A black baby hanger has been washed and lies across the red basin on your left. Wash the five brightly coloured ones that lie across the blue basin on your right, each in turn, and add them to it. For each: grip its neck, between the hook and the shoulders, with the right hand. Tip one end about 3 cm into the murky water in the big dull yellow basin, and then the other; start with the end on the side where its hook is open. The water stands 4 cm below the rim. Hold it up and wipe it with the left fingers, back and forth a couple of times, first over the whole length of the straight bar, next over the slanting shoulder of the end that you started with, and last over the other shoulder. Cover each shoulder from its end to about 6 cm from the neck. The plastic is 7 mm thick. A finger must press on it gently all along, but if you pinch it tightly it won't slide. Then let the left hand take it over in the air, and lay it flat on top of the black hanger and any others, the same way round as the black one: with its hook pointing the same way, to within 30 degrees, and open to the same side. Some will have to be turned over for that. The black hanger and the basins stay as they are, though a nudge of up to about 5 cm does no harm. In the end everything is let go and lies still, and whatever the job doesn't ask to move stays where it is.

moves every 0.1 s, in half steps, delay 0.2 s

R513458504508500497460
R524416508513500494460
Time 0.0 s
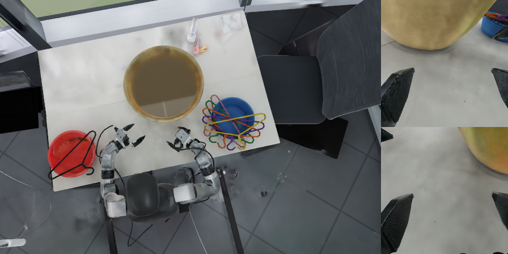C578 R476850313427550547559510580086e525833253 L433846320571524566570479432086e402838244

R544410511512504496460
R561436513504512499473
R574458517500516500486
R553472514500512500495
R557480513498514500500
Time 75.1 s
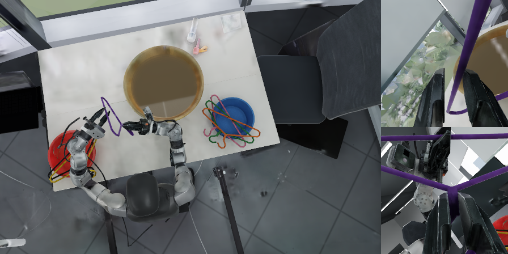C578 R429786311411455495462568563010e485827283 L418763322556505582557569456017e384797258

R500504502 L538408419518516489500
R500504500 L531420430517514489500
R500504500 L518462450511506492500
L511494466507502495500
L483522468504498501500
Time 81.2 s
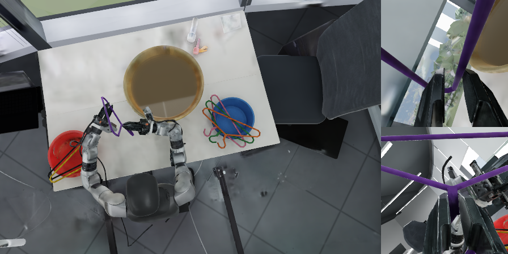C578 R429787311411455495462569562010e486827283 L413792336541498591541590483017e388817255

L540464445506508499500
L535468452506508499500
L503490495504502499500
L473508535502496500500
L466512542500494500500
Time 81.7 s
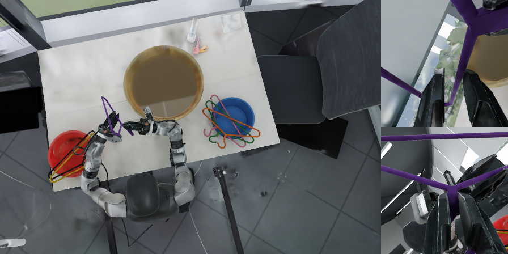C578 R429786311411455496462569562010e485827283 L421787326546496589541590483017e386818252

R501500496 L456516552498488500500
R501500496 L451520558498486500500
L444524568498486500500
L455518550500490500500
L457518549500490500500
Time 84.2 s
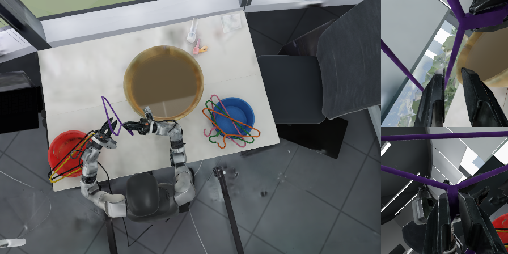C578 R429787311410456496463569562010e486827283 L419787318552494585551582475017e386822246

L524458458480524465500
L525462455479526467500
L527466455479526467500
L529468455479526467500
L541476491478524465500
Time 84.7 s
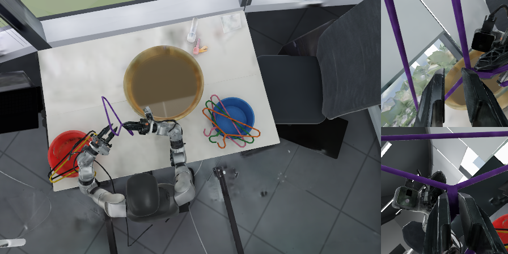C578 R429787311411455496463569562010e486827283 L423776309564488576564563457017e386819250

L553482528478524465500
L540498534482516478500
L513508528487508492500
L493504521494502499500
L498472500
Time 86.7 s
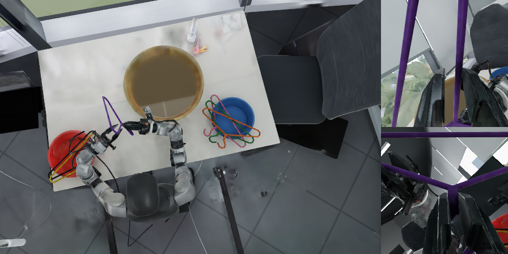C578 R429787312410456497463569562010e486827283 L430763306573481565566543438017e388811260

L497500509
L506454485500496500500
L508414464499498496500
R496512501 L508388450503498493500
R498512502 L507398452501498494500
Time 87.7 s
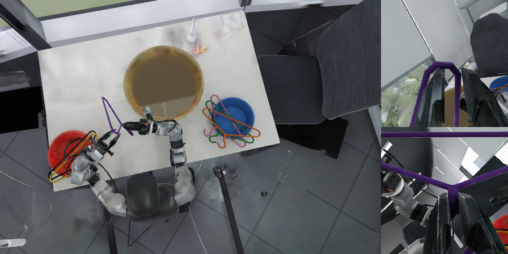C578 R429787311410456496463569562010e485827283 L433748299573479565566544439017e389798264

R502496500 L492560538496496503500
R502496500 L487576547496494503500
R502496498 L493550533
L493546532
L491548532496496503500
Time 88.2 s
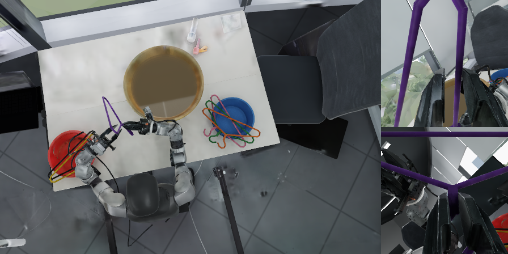C578 R429787312410456496464569562010e486827283 L431761306573481566567542438017e388810261

L491556534494496501500
L494536525
R502496498 L501520506503502495500
L507510493507504491500
L507508491507504491500
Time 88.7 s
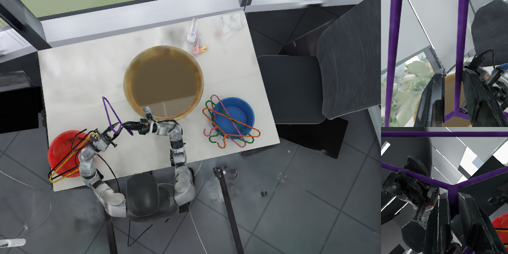C578 R429787311410456496463569562010e486827283 L430769310573481566567543439017e390817258

R499502504 L506496489514508488500
R497504505 L505492491520512485500
R497504505 L503492493525516480500
R497504505 L501492496525516478500
R499504504 L503492493525518478500
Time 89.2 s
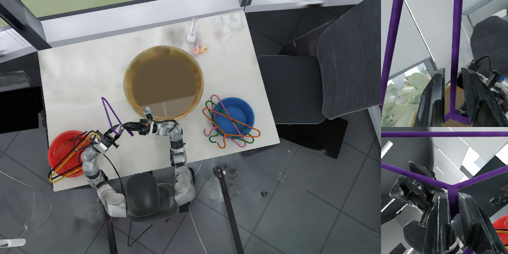C578 R429786311411455495462568562010e486827283 L430769307573467559568541439017e393823257

R499504504 L505494493525518480500
R498504502 L505496493525518480500
L507496493525518480500
L509498494525518480500
L511496492525518482500
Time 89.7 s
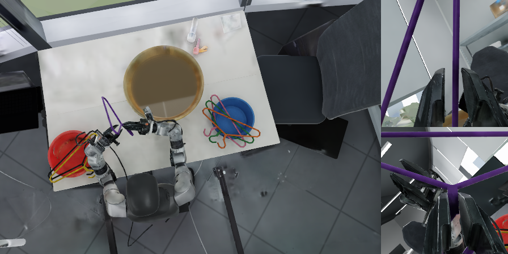C578 R429787311411455496463569562010e485827283 L429766306571443541568541439017e402829259

L511498494518514489500
L514500496508508499500
L514502498502506502500
L516502497
L516502497
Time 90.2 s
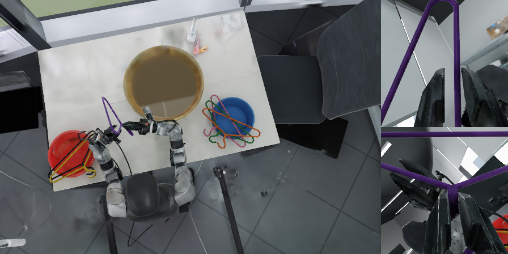C578 R429787311411455496463569562010e485827283 L428766305566430529569540440017e408831261

L516502497
L512500498
L508500499
L504500499
hold
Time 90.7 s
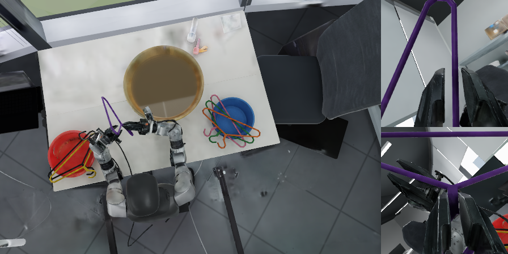C578 R429787311411455496463569562010e485827283 L429766305566430527568541439017e408831262

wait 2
L502500502498500502500
L502500502495500505500
L502500502495500505482
L500498500498500502482
L500498498500500500494
L500498498500500500494
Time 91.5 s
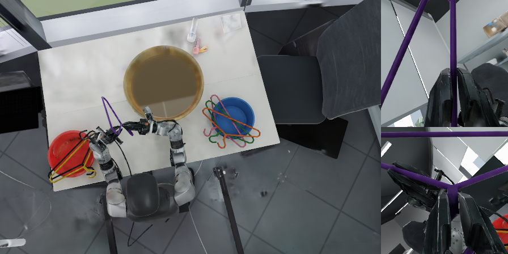C578 R429787311411455496463569562010e485827283 L430766305568433528567541438007e408830262

L500498498500500500494
R500500500500500498517
R500500500500500498517
R500500500500500500514
R502496498
R502496498
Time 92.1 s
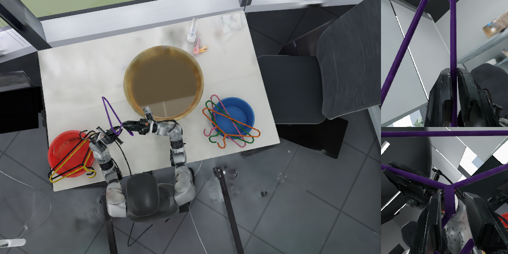C578 R429787311410456496464569562025e486827283 L430766305569433528566541437007e407830262

hold
hold
R526512500
R553526500502502500500
R571536499
R550520496
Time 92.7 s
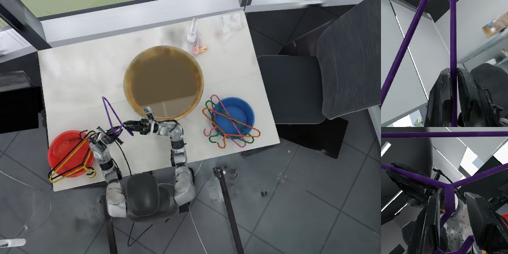C578 R431789312410456497464569562026e487828282 L430766305569433528566541437007e407830262

R548522496501508494500 L489514508493496505494
R554530495502516489500 L478528516483494511494
R564536496504520485500 L473536521480492511494
R562538496503524483500 L469540521475492510494
R564542498503528481500 L465544522471492511494
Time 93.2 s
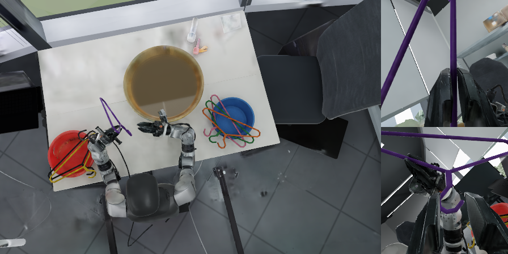C578 R444796312408460503472571565026e497833278 L429768306571438533566541437007e405830260

R551532500501524484500e549514464 L468536517477492510494
R551532504501524482500e549510464 L468536515477492510494
R556536507499528482500 L462542518473490510494
R546530507498522486500 L468534515477492508494
R548530511497526484500 L468536513475492508494
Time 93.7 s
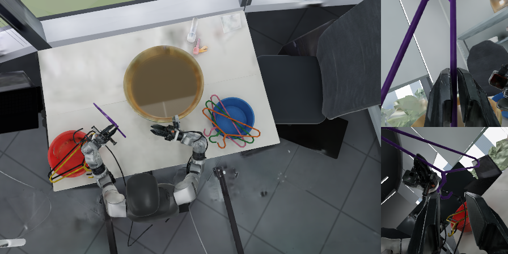C578 R457805312406474520494573568026e507836270 L423776310573452548566536435007e399830256

R557538513497530478500 L462542514473490510494
R546530511497524484500 L467534511479492507494
R548528511497526482500 L467534509477490508494
R555536516495530479500 L461540510473488508494
R570548517492536473500 L451550510468484513494
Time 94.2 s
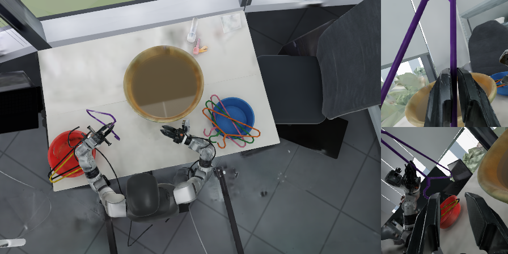C578 R467812314409486538516574566026e513838263 L417784313573468560568530433007e393828251

R572544517492538473500 L451550508468486513494
R574544519491538471500 L448552506466484514494
R576542520493538471500e529492463 L448552504464484514494
R578540520493538471500 L447550500466482514494
R580542522491540469500 L447550498466482514494
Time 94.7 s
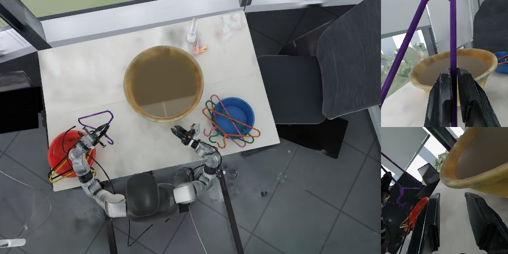C578 R479821316420505560545571554026e517838256 L409794315570491571571521433007e388825246

R582536519491540469500 L449552496465482512494
R584536517491540469500 L448550494466482514494
R587534514491540469500 L448552490463482512494
R589530512491540467500 L447548488466480514494
R590526508490540465500 L447548484465480512494
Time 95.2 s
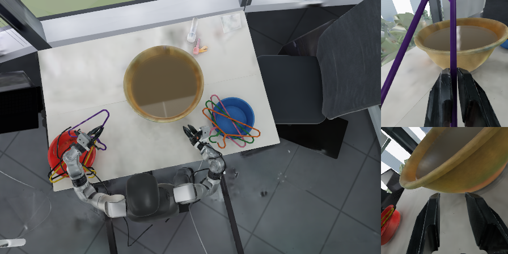C578 R494828320441524577570562534026e522836250 L400805315561518577577513437007e383820242

R592524506490540465500 L447548482465480512494
R593520501490540465500 L448546480465480512494
R595516501490540465500 L448546478465480512494
R595512497490540465500 L447546474465480512494
R596510493488540465500 L445546472466478514494
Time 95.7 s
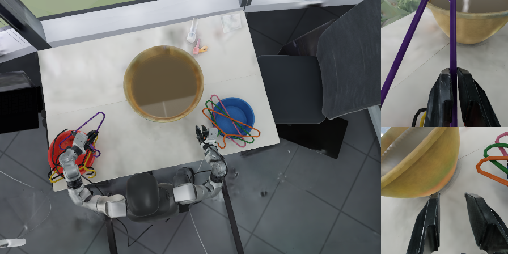C578 R509833321470540587588546510026e524835248 L391815312548544576583506444007e380814238

R597508487488540465500 L445544470466478514494
R597506485488538465500 L446544468467478511494
R569504487492526475500 L460530476479484507494
R565502488492526477500 L464524477481484507494
R565502486492526477500 L464522477481484507494
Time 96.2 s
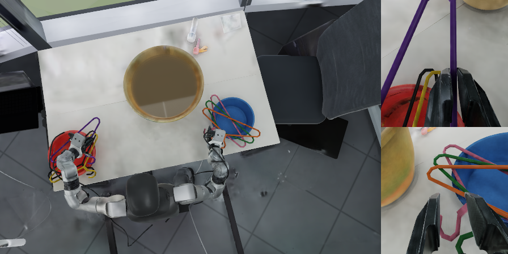C578 R525834320501549587596525485026e526833247 L382825306534566567589501454007e378809236

R566498483492526477500 L461522474481482509494
R550498486495520483500 L471512482489488506494
R544498487496518485500 L473508486491490506494
R543500487496518485500 L474506488491490506494
R543500487494516485500 L471506486491488506494
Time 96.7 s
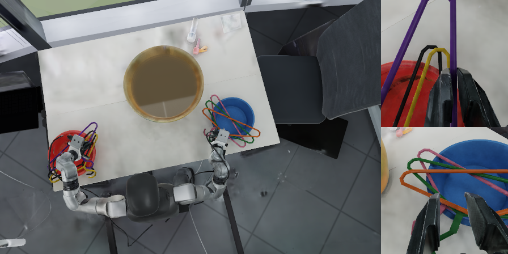C578 R533834319517551584595513472026e528831247 L378831302527576560592499460007e378807234

R541498487494514487500e513488490 L476504488493490505494
R539500488494514487500 L476502490495490505494
R537502488496514488500 L476504490495490505494
R533500489496514490500 L476504490495490505494
R535500488496514488500 L476502490495490505494
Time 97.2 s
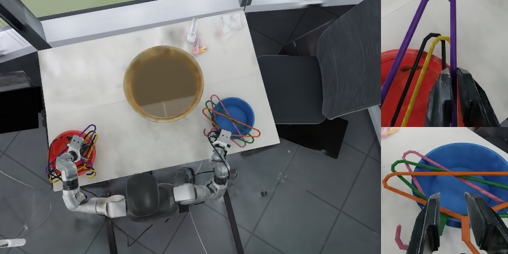C578 R538834318527551582594506466026e529830246 L375834300523580555593499463007e377806234

R527500490497510492500 L481498493497492505494
R521500493497508492500 L483496495500494502494
R521498493497506494500 L486492498502494502494
R519500493497506494500 L486490498502494502494
R519500493497506494500 L486488500502494502494
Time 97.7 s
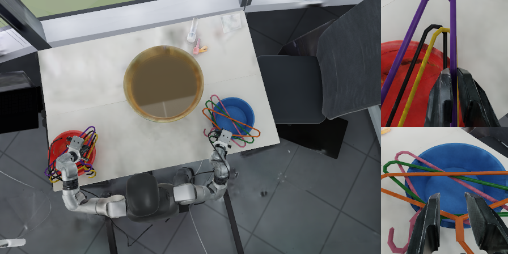C578 R540834317531551580592504462026e529830246 L374835299521583552594499465007e377805234

R517500493499506496500 L486488500505496503494
R512500496 L488492502
R506498497 L492494501
L496498501
hold
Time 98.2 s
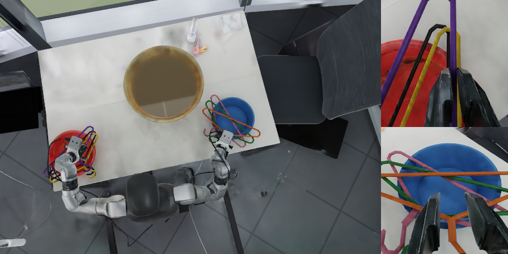C578 R542834317534551579591501460026e529830246 L373834298519582554594500467007e377805234

hold
hold
hold
R494516489490500504500 L493516491498500498494
R488534476483500507500 L487530484496498499494
R486550474483498509500 L490544485
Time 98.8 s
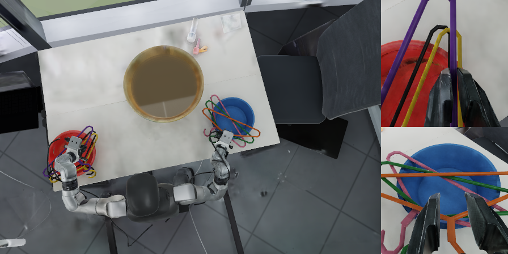C578 R542834316535551578591500459026e529830245 L372834298519582554594500467007e377806234

R488558478487500506500 L497546494
R492548489492500503500 L500540500
R495536497 L500532502
R498522500 L500520502
R498516500 L502516502
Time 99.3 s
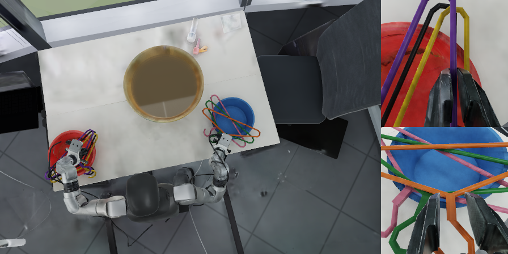C578 R541844312533560573591501458026e527832242 L371843296518583553595499468007e378809231

R498506502 L502510502
R498504500 L504510499
R498504498 L504508499
R498504498 L506506499
R498504500500498498473 L506506499500502498514
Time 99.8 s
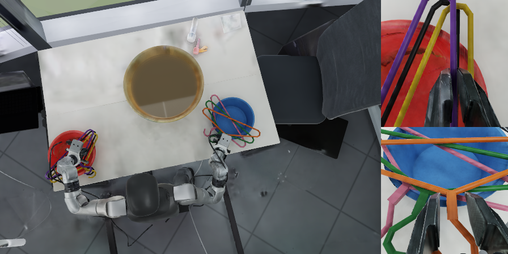C578 R541846312533560573591501458026e526833241 L370844296518583553595500468007e378810231

R498502500500498498473 L506506499500502498505
R500500500500500500486 L504504501
R500500500498500500490 L504504499
R498502500500500500490 L502504500
R498502500500500500490
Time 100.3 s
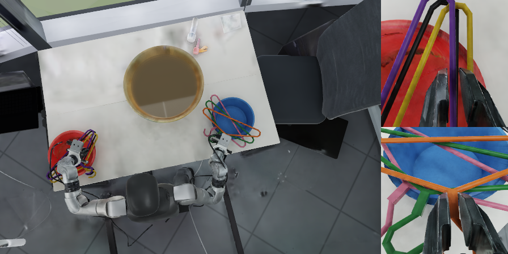C578 R540846312533560573591500459010e526833241 L371845296518583553595500468012e378811231

hold
R500488498 L497492494
R500476500 L496482488
R501460506504500499490 L493464481500500500505
R504446514510500498490 L493448481502500500505
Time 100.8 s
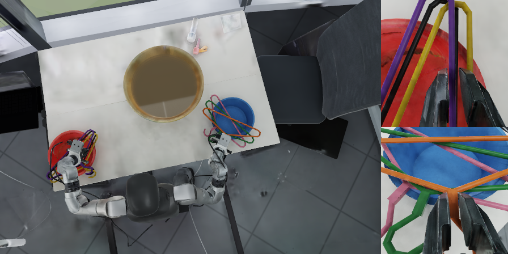C578 R540846312533560573591500459010e526833242 L370845296518583553595500468012e378810231

R509446521514500496490e518480513 L496438485
R512448526517500495490e516482512 L500436490
R509466521514500498490 L501456496
R506484511508500499490 L502478500
R507492503 L504492499
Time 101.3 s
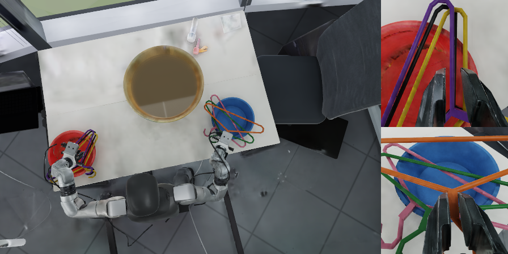C578 R542836315535553577591500459010e529830245 L368835292517583553595500468016e377805228

R505494503 L502492500
R504494501 L502492502
R504496501 L502494500
R504496501 L500496500
R502496502
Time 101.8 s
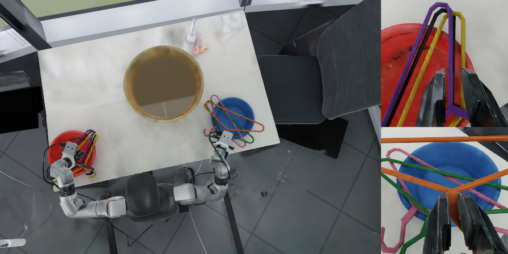C578 R542835316535552578591500460010e529829245 L369834292518583553595500468016e377804228

hold
hold
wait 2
R503474518510500500490 L511486517508500501500
R505450534522502499490 L522474535516498501500
R506440540526502498490 L527468542520498501500
